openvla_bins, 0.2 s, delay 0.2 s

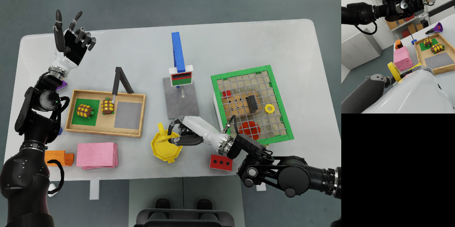R -9 68 771, -94 20 28, 4 -73 68, 8, tips 17 111 218, 32 138 223, 11 109 168, -6 123 161, -22 138 155. L -256 -273 761, 49 -77 -42, 19 -38 91, 94, tips -70 60 227, -75 178 213, -16 105 170, 1 120 164, 17 134 159. Camera 869, -5 -29 -96

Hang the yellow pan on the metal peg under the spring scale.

135 122 127 126 128 126 0 128 128 128 128 128 128 128 128 128 128 128 128 128 128 128 128 128 128 128 128 128 255 128 128 128 128 128 128 128 128 128 128 128 128 128 128 128
